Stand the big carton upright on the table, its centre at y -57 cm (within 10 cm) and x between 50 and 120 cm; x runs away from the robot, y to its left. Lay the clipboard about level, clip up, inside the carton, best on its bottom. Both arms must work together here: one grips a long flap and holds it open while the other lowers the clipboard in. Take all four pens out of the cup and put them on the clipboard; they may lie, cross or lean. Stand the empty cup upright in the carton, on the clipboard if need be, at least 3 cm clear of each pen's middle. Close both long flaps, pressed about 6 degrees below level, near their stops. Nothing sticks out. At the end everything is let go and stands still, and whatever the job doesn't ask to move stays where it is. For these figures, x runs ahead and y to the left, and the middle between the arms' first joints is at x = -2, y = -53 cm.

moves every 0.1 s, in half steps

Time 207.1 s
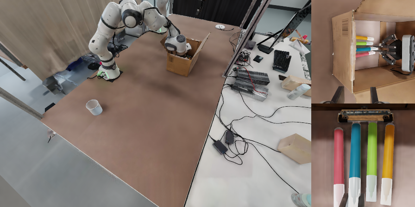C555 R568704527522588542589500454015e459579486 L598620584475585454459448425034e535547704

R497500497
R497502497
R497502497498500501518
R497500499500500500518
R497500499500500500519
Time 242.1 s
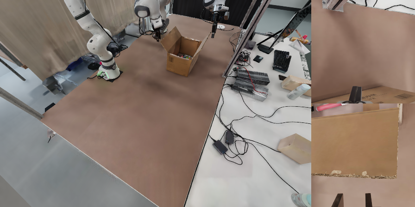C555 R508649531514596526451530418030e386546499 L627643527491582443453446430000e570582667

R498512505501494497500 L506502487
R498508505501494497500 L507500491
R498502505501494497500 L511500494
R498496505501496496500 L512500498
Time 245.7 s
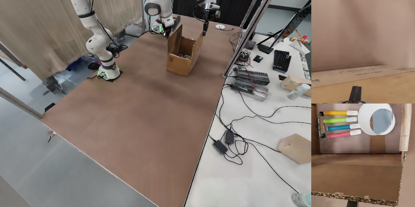C555 R528641520516595528453532418000e402545494 L609643535490585449454451426000e562569674

R519506489 L476498523
R518506490 L478498521
R518506490 L480498520
R518506490 L481498519
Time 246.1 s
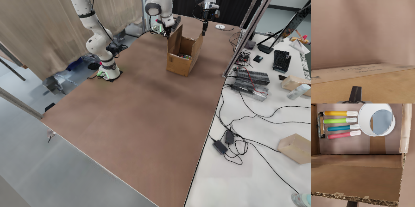C555 R529641520516595527453532417000e403545493 L608642536490586450454451426000e561568675

R516504492 L486500515
R511504496 L491502512
R506502500 L498504505
L502504499
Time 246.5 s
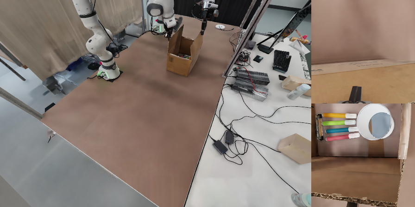C555 R531642518515595527454531417000e405546492 L606642538489586451454452425000e560566676

R498498505 L504502494
R496498506 L504502492
R495498504 L503500490
R494498502 L503500490
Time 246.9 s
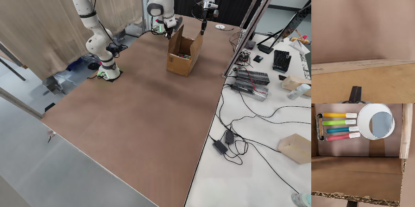C555 R531642519514595527453531417000e406546492 L606642538489586451455452425000e560566677

R496498499 L503500490
R497498497 L504500492
R497498497 L504502492
R497498497 L502502495
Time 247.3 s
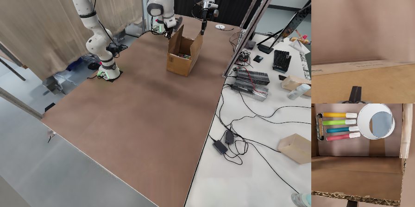C555 R531642519514595527453531417000e406546492 L606642538490586450455451425000e560566677

R496498499 L502502495
R496500499 L502502495
R496500499 L501502496
R496502499 L501500496
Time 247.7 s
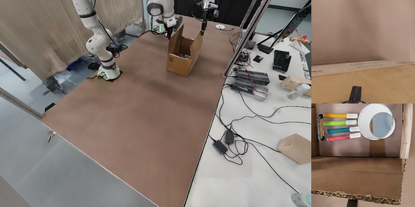C555 R531641519515595527453531417000e405546492 L606643538490586450454451426000e560566676

R495504498 L501498496
R496504499 L501496497
R497504499 L501496497
L501496497
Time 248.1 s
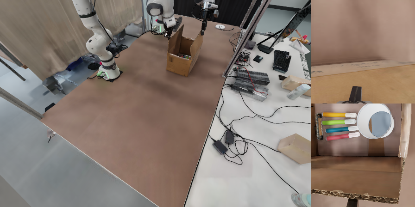C555 R530642519514595527453531417000e405546492 L606642538490586450454451426000e560566676

hold
hold
hold
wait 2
R527504486 L479512512508502504500
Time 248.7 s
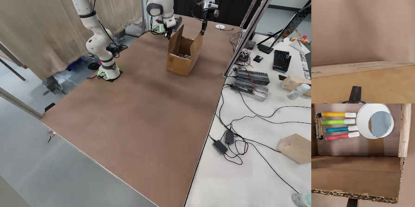C555 R530642519514595527453531417000e405546492 L607642537490586450454451426000e560566676

R551508471 L459522523515504505500
R571522462 L444538535522504507500
R590534460 L440550540525502506500
R595554464 L446562545529500504500
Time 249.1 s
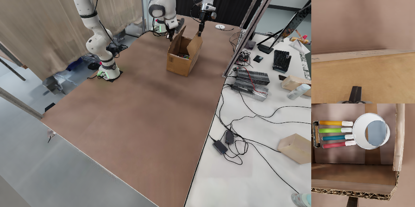C555 R536644513515596525453529417000e410547490 L599646539485588456454454424000e560566675

R594568467 L455574548530498502500
R582580473 L469576545530498500500
R569578480 L482574540527498497500
R557566486 L491560535524498496500
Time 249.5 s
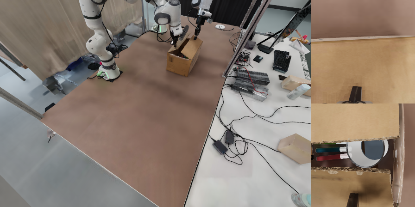C555 R544654509515596526452529418000e421550486 L593656542482592465453461421000e559568673

R544556493 L498550530520496495500
R537546495 L503538527516496497500
R529538498 L506530523513496495500
R525534500 L510526522511496496500
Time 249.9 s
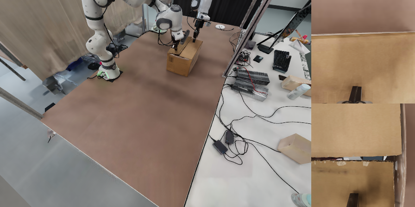C555 R546661508514596526451530418000e426552484 L592662543483593469453464419000e559569671

R523530500 L509522520511496496500
R522528501 L509520518511496496500
R520528502 L509520518509496495500
R518528502 L508520516509496495500
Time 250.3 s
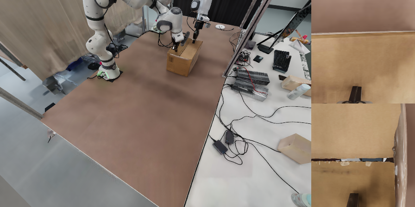C555 R547663508514595526451530418000e428553483 L592664543482594470453465419000e560570671

R517528500 L510520516509496495500
R515524501 L510516516509496495500
R513518502 L510516516509496495500
R513516502 L510516516509496495500
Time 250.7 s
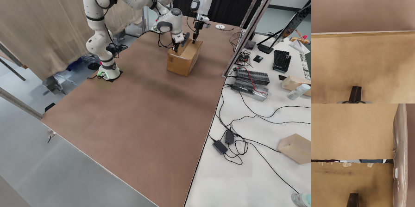C555 R547665508514595526451530418000e428553483 L592664543483594471453466419000e560570670

R513516502 L510516516509496495500
R513516502 L510516516509496495500
R513516502 L510516516507496495500
R511516502 L510516516507496495500
R511516502 L510516516507496495500
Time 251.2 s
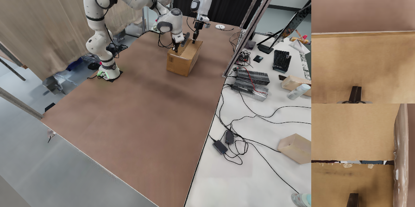C555 R547665508515595526452530418000e429553483 L592664543483594471453466418000e560570670

R511516502 L510516516507496495500
R510516503 L510516516507498495500
R510516503 L510516516507498495500
R510516503 L510516516507498495500
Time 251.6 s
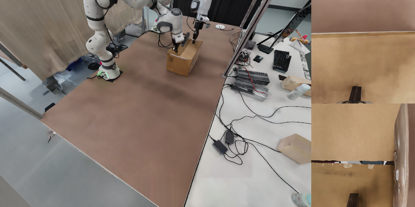C555 R548665508515595526452530417000e429553483 L592664543483594471453466418000e560570670

R510490503502498499540 L510486516508498497540
R510464503502498499540 L510458516508498497540
R504440494504498499540 L509434531506498498540
R497422486504498499540 L505416545502498499540
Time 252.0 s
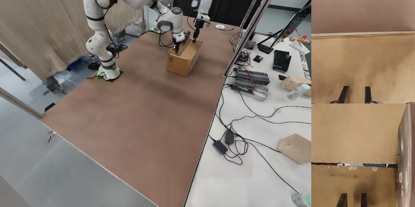C555 R549662508516595526453531417025e428553483 L593661543483594471453467418025e559569671

R481412471508498497540 L499410568498498501540
R469408460512498498540 L491414588495498504540
R460414453516498497540 L482424606494500506540
R454420448515498495532 L476434619492500507532
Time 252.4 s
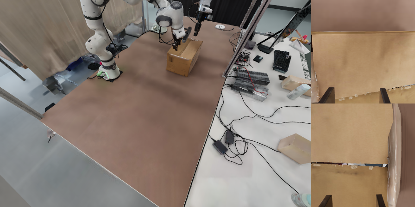C555 R548651502518593530454535419061e422550483 L594648549482593467455462419061e556562678

R452428447515498495523 L473440622492500507523
R448432449515500495514 L473444622491500505514
R446432449515500495505 L473444622491500503505
R447430451517498494500 L473446620491500503500
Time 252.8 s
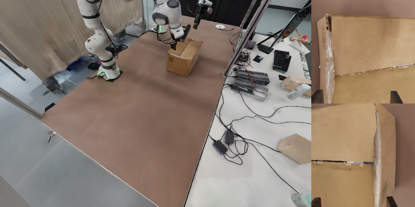C555 R544642493521591536455542421079e415548484 L592639561477589461457455422080e549554689

R445430452517498494500 L470446619491500503500
R447428453516498492500 L470446619491500503500
R458446470513498493500 L473464597
R469464490509498497500 L477480574
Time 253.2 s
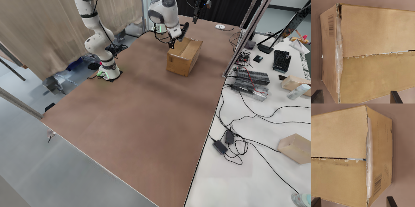C555 R539634485524588541456548424079e409546485 L591632572475586456459449424080e540549698

R477480506506498498500 L480496552
R481488513506498500500 L483504536
R486490514 L487506528
R486488514 L488504526
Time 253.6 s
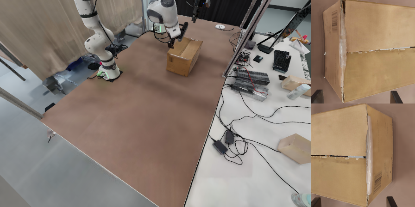C555 R538633485524587542457549424079e408546486 L589632575475586456458450424080e537548700

R488488508 L492500524
R491490503 L494498519
R494494500 L496496512
L497498503
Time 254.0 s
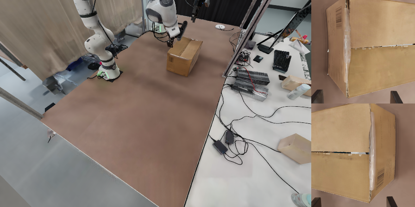C555 R536632486524587544457550425079e407546486 L589632578476587457458450424080e535547702

hold
L498502494
L501502496
L502502495
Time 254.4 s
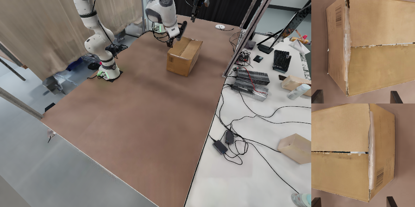C555 R536632486524587544457550425079e406546486 L588632578476587457458450424080e535547702

R504502501 L504500494
R504500501 L502500495
R504500501 L502500495
R504500499 L502500495
R504500499 L502500495
R504500499 L502500495
R504500499 L502500495
L502500495
L502498495
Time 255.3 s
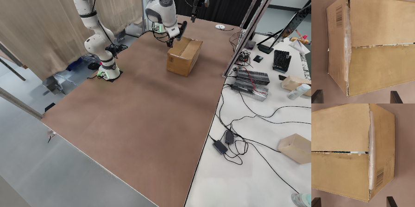C555 R536632486524587544457550425079e406546486 L588632578475587457458450424080e535547702

L502498495
L502498495
hold
hold
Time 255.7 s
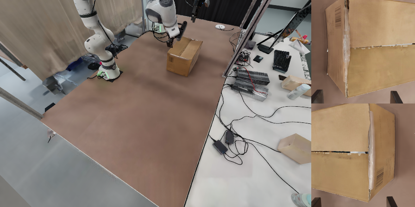C555 R536632486524587544457550425079e406546486 L589632577475587457458450424080e536547702

R504500501
hold
hold
hold
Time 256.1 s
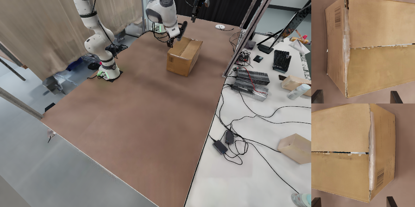C555 R536632486524587544457550425079e407546486 L589632577475587457458450424080e536547701

hold
hold
hold
hold
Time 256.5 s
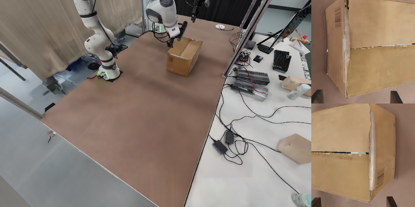C555 R536632486524587544457550425079e407546486 L589632577475587457458450424080e536547701

hold
hold
hold
hold
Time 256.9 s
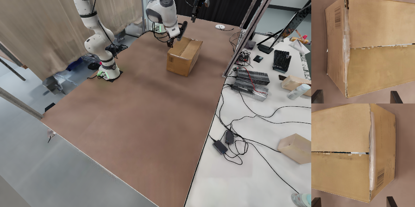C555 R536632486524587544457550425079e407546486 L589632577475587457458450424080e536547701

hold
hold
hold
hold
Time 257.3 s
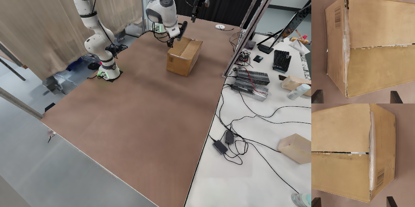C555 R536632486524587544457550425079e407546486 L589632577475587457458450424080e536547701

done
